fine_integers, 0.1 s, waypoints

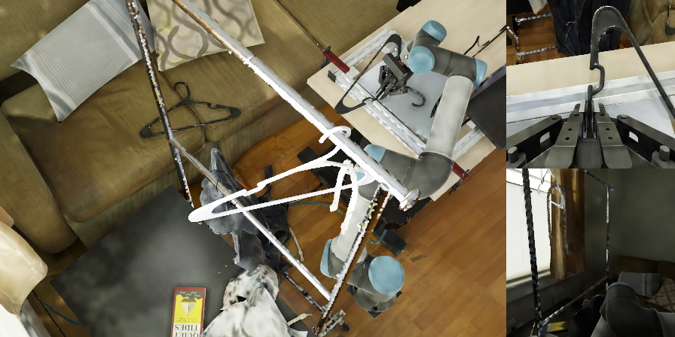R 443 -400 347, 11 44 -89, 99 -17 3, 7. Camera -101 641 1963, 34 -29 -90, -65 -76 0
44263,-40013,34664,-21428,-18220,-5467,681

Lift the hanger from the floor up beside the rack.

44280,-40029,34840,-21377,-18220,-5451,2034
